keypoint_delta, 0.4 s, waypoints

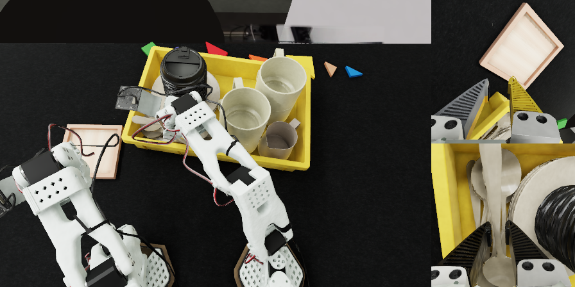R -71 482 278, -24 92 32, 15 -29 94, 6. L -213 426 159, -19 93 30, -57 -36 74, 14. Camera 559, 3 91 42, 100 -3 0

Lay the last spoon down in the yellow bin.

R500503500498504487503495515 L500500500503501496498498503
